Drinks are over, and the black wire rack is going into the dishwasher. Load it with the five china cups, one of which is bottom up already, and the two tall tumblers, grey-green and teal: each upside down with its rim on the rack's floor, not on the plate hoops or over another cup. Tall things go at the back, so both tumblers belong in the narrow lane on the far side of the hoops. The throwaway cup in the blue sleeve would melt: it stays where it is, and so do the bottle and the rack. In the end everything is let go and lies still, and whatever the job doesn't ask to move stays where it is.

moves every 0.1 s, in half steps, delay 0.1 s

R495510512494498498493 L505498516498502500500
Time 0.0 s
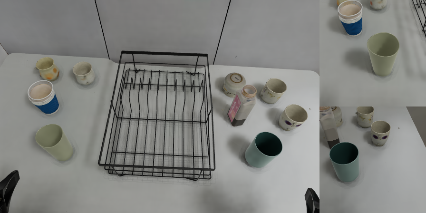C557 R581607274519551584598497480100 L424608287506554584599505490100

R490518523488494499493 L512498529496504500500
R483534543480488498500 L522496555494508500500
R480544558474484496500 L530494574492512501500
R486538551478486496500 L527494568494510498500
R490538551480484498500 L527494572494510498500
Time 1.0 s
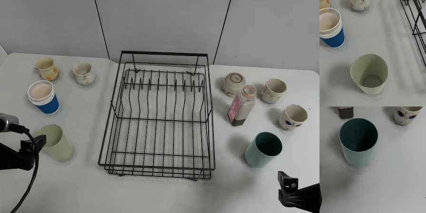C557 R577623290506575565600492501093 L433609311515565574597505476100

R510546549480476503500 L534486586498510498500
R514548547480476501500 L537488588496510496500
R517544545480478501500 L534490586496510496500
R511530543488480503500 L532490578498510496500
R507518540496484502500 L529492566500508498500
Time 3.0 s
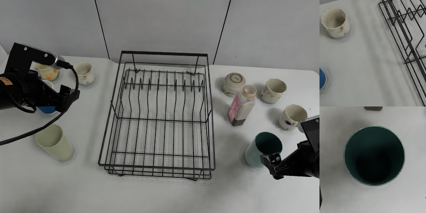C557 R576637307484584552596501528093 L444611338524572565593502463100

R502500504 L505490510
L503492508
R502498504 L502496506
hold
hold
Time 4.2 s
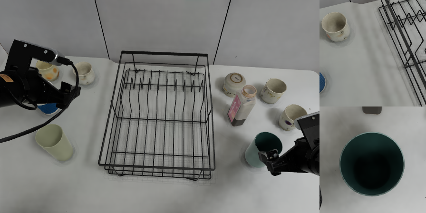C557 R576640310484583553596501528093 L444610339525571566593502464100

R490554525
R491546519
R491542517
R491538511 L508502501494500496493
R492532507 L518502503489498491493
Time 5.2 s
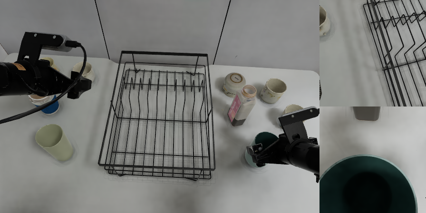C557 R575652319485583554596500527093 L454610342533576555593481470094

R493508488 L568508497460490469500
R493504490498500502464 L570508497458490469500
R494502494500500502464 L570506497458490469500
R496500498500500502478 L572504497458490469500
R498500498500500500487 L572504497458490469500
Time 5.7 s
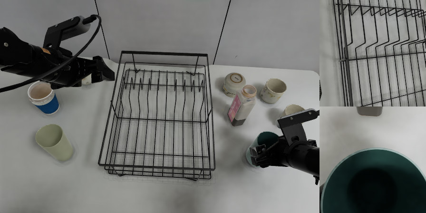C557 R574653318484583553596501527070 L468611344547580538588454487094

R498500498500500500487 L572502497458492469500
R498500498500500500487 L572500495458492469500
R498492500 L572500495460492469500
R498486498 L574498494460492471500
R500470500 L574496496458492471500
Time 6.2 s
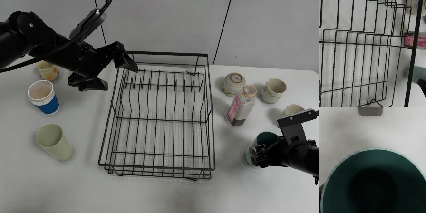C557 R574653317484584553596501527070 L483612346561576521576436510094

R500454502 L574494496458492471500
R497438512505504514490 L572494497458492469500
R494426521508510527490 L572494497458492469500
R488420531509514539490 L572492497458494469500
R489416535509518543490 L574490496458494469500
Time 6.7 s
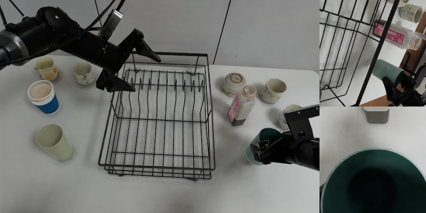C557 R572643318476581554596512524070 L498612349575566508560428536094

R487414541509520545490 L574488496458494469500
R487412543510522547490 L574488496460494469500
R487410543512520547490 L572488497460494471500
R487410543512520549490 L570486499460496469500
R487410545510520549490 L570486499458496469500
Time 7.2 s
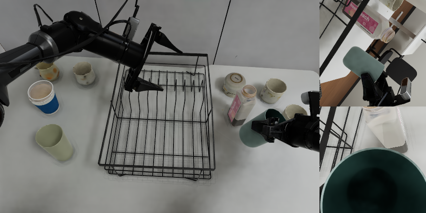C557 R568630324461570560591539514070 L511612350585552500543430557094

R489410547510520549490 L570484499458496469500
R494414551510520549490 L570484499458496469500
R496420554508520550490 L572482499460496469500
R501428566508520550490 L570484499460496469500
R505438572508520548490 L566484497462496471500
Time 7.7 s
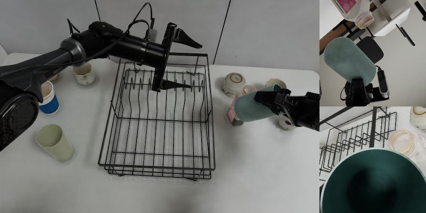C557 R566614334449550569573569504070 L528612353595531494523445580094

R506454558507514534490 L546486497472498478500
R504464552506512530490 L538488497479498482500
R500470548506508526490 L532488500483498485500
R496472548506508524490 L530488500485498487500
R497472544508508521490 L526490498487498489500
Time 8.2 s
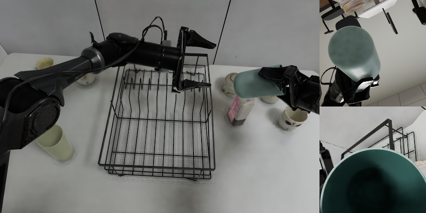C557 R566609344446539575557582499070 L537612353598518493514457589094

R498476530507504514490 L516490497493500492500
R502480526505504510490 L514492497
R502482522505504508490 L514492497
R502482522505504508490 L516492497
R504482522505504508490 L518492495
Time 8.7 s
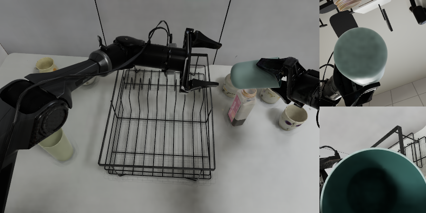C557 R565608347445534577550586498070 L541612354599516494512460591094

R504482522504504506490 L518494495
R504484522504504506490 L518494495
R503484518504504506490 L512494495
R507486516504504504490 L504494494
R507486514 L500494494
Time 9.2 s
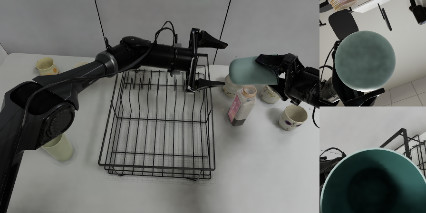C557 R565607349445531578547588498070 L544612354599515494511460591094

R507488512 L498494494
R507488512 L498494494
R507488512 L498494494
R507490508 L498494494
R504494506 L500494494
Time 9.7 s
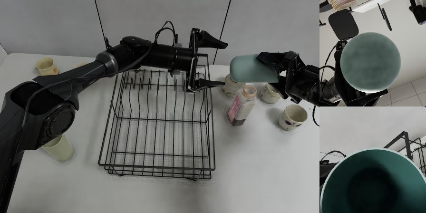C557 R565606350446530578547588498070 L544612354599515494511460591094

L500496494
L500496494
L500496496
L498496498
hold
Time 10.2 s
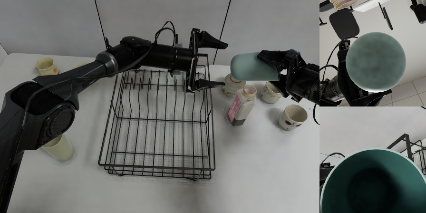C557 R565606350446530579547588499070 L544612353599515493512460591094

hold
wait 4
L514498499502504502500
L528496498502506502500
L554500496502506502500
L577512490498506502500
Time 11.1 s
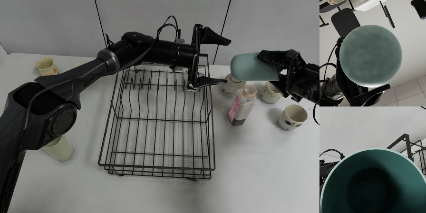C557 R565606351446530579547588499070 L547609354599514491514456589094

L562520491496504504500
L550522496494500504500
L542520501496496502500
L529516508496494502500
L515514511496494502500
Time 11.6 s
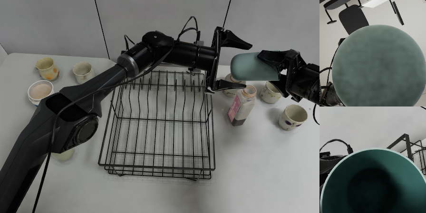C557 R565606351446530579547588499070 L557610351598515487518456588094

L509514509496496502500
L505512510
L505512508
L504512506
L504510506496496500461
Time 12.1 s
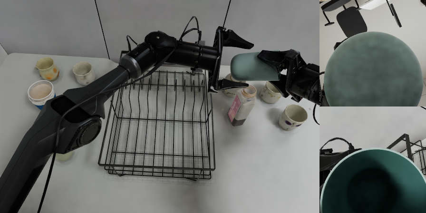C557 R565606351446530579547588499070 L558611351598516488518457589094

L502508504498498500461
L502504502498498500475
L502502500500498500487
L502502500500500500487
L502502500500500500487
R500498498500500500522
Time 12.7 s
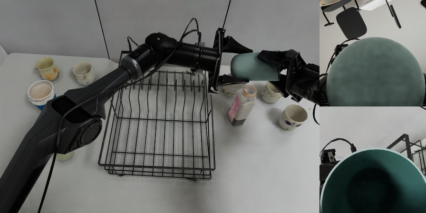C557 R566606351446530579547588499070 L558612352598516489517458589069

R500498498500500500522
R498498498500500500515
L498496500
L498492500
L498492500
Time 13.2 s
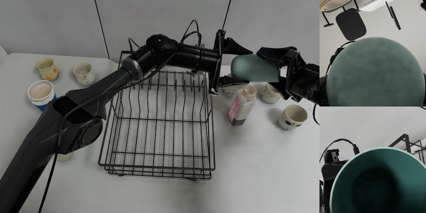C557 R566606351446530579547588499091 L559613352598516489517458589069

L498494500
R509494485 L490500505504500504490
R520490470 L482504507509500509490
R529496460497496490500 L467510515517500519490
R532504451495494482500 L453512518522500526490
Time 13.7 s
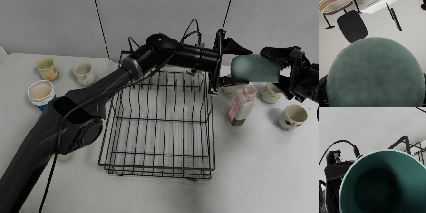C557 R569604348447530579548588499091 L558613352597520490519455587069

R535524457492490469500 L440516525527500534490
R539540465491488461500 L432518525529500536490
R548554472489488455500 L430516523529502538490
R554560474490486453500 L429516521529502538490
R560566475488488451500 L429514521529502540490
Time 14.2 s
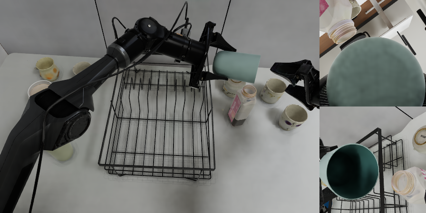C557 R575609342451545574566575498091 L547616357591542495529445578069

R567572479488488451500 L429514521529500540490
R571576481486490451500 L428512523529500540490
R573576481486490451500 L426510526529500540490
R575574478486490451500 L426510528529500540490
R575572478486488451500 L426510528529500540490
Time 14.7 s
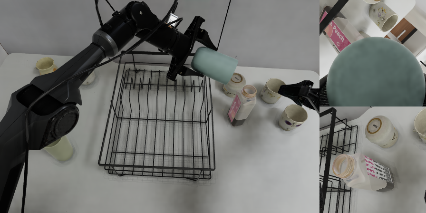C557 R588623337464566566588548500091 L532617363575566506548440564069

R575570478486488451500 L426508528529500540490
R575570478486488451500 L426506530529500540490
R573566481486488451500 L426506530529500542490
R571564481486488451500 L424506530529500542490
R555560488487488455500 L426504532529500542490
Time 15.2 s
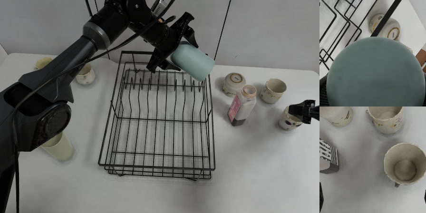C557 R601634334483579559598517506091 L518618369555581521564443552069

R542554493489488461500 L428502531529502542490
R521552508492490477500 L428502531527502544490
R506552524495492488500 L430502531527502544490
R499540518498496496500 L432498531527502544490
R501524512 L436492533529502542490
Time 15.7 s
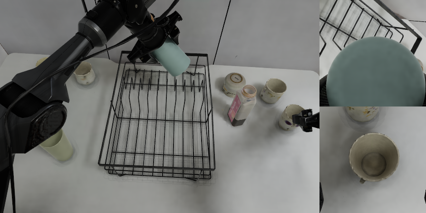C557 R606643335492583555599502511091 L504618376532587537578454541069

R502512506 L436492533527502544490
R500512502 L438494533527502544490
R500512500 L440496533527502544490
R500512498 L442496532528502546490
R500510498 L450494534527502544490
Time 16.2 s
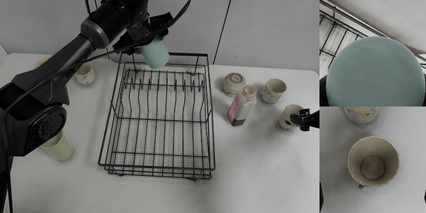C557 R606643336493583556599501511091 L494617382510586551589469534069

R500508498 L458492531527504544490
R498506498 L472492522518504531490
R498504498 L481504517516502529490
L485512517514502529490
L491520515510502523490
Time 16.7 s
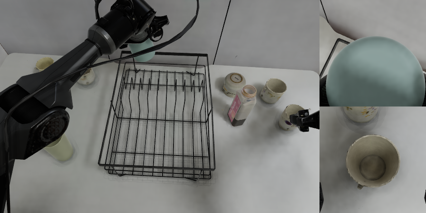C557 R606644336493583556599501511091 L487615387492578562595486529069

L497526510505502514490
L498528506501502508490
L500524506
L500524506
L500522506
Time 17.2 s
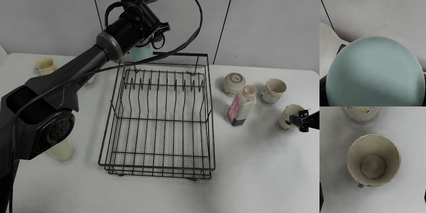C557 R606644336493583555599501511091 L487619388487576564596492528069

L498518504
L498512504
L498508504
L498506504
L498504504
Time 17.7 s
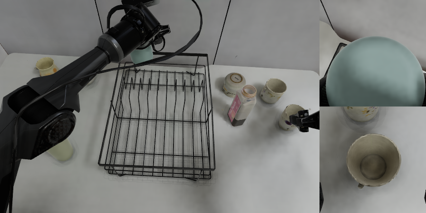C557 R606644336493583555599501511091 L487621388487576564596493528069

L498504504
L498502502
hold
hold
hold
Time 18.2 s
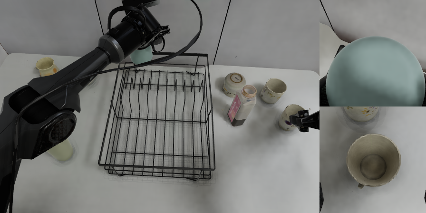C557 R606644336493583555599501511091 L487621389486575564596494528069

hold
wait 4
R499512508 L502516500496500502490
R499524516 L504532498494500504490
R498542528 L506560498492500507490
R499550536 L506580498490498507490
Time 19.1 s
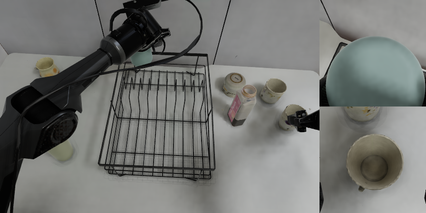C557 R606648338492583555599502511091 L487625388485576563596496528069

R501540534 L504572500492498505490
R503534536 L502576504490498505490
R505530538 L501580508492500505490
R504518530 L501556508
R504514526 L501540510
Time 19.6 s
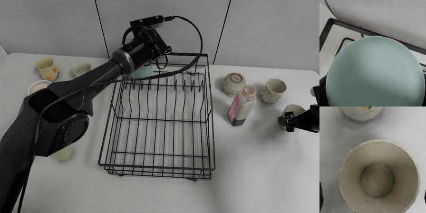C557 R604658343492584554599503511091 L489641388482579558596501528069

R504512526 L499530510498498500490
R506506522 L497526510
R505498514 L499526510
R505492510 L499514508
R505490510 L499502508
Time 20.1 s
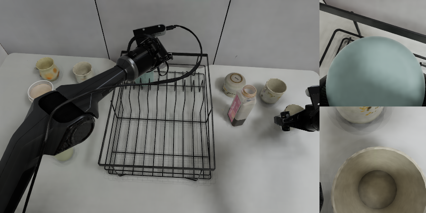C557 R604660345492584554599502511091 L489647389481580557596503528069

R505490510 L498494506500498498514
R505492510 L498492506500498498512
R505492508502498498460 L496496504500498500509
R502494504502498498461 L492506499
R500498502500500500475 L492494495
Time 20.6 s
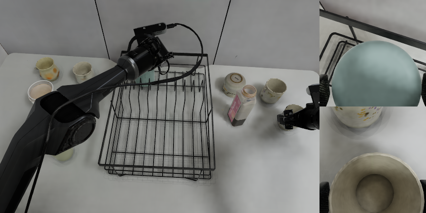C557 R605659346493583555599501511064 L490646390483579558596501528080

R500500500500500500488 L491476493
R500500500500500500488 L491448493498502498500
R500500500500498500488 L496418494501504492500
L498418498503504488500
R500488500 L502426498498510478500
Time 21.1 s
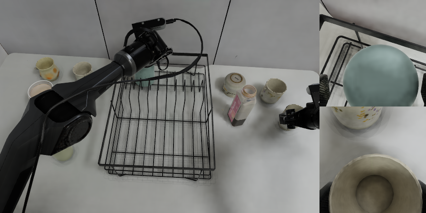C557 R605659346493583555599501511065 L489637389485579559597499526080

R502474500 L508438497492516469500
R498452502499504508490 L516446495489522461510
R492432507501506518490 L524450494491526457510
R479418518500510532490 L529454492493526454505
R470418526499514542490 L533454491493526454500
